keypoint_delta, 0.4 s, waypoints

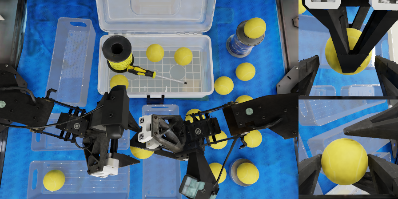R -10 499 2, -73 65 -20, -68 -70 23, 52. L -27 502 5, 72 66 -23, -1 -32 -95, 62. Camera 678, 0 98 20, 100 0 0

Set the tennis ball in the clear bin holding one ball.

R498499502494494500502501500 L506496502503495496504498505
